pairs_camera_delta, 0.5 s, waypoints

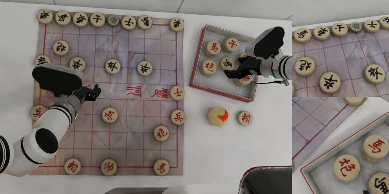R 278 -94 895, -34 -11 93, 75 -63 20, 57. L -169 -31 795, 3 -33 94, 96 26 6, 57. Camera 870, 11 -17 -98

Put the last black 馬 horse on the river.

R: position x=-12 y=-12 z=+11 rotation rx=+0.2 ry=-0.1 rz=+0.0 grip=+1 | L: position x=+1 y=+0 z=+0 rotation rx=+0.1 ry=+0.2 rz=+0.7 grip=+1
